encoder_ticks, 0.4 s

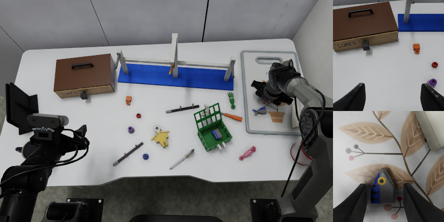R joints -4 115 -72 -16 38 41, 409 -350 29, 24 -16 -96, -54 -84 0, 38. L joints 1 40 -31 -3 37 9, 223 291 222, 74 -8 -66, -11 -99 0, 61. Camera 3 -5 844, 40 4 -92, 0 -100 -4
2008,3361,1232,1867,2481,2509,38,2060,2503,1693,2016,2472,2154,61

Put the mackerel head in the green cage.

2009,3364,1237,1862,2468,2518,0,2060,2503,1693,2016,2472,2154,60
